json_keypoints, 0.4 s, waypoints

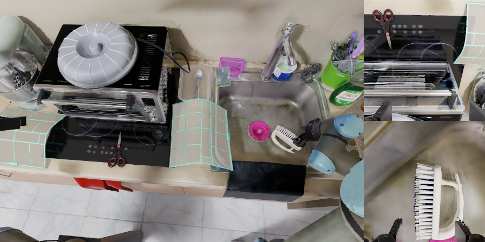R 560 -497 134, 27 1 -96, -77 61 -21, 63. L 373 452 573, 48 2 -88, 0 100 2, 87. Camera 185 -32 1038, 41 7 -91, 8 -100 -4
{"right": {"points": [527.3, -498.3, 249.8, 591.4, -521.7, 142.8, 527.9, -471.6, 125.7]}, "left": {"points": [315.4, 449.6, 678.4, 372.8, 505.7, 574.4, 373.2, 398.5, 572.0]}}

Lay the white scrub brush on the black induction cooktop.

{"right": {"points": [548.8, -496.5, 163.2, 613.0, -520.0, 56.2, 549.4, -469.9, 39.0]}}
